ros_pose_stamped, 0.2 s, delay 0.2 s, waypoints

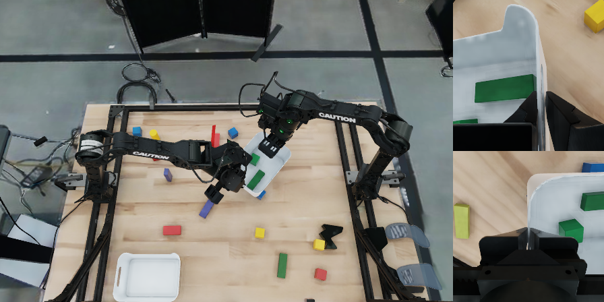R 141 -153 133, -4 16 -99, -76 64 13, 2. L 1 -32 127, -15 -60 -79, -71 61 -34, 5. Camera -314 2 1072, 42 1 -91, 0 -100 -2
right_pose: {position: {x: 0.1414, y: -0.1530, z: 0.1330}, orientation: {x: -0.416, y: 0.906, z: 0.080, w: 0.016}}
right_gripper: {position: 0.0017}
left_pose: {position: {x: 0.0009, y: -0.0319, z: 0.1267}, orientation: {x: 0.348, y: -0.878, z: 0.267, w: 0.190}}
left_gripper: {position: 0.0055}

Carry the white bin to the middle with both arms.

right_pose: {position: {x: 0.1465, y: -0.1280, z: 0.1330}, orientation: {x: -0.423, y: 0.902, z: 0.082, w: 0.014}}
right_gripper: {position: 0.0000}
left_pose: {position: {x: 0.0010, y: -0.0069, z: 0.1267}, orientation: {x: 0.353, y: -0.878, z: 0.263, w: 0.187}}
left_gripper: {position: 0.0000}
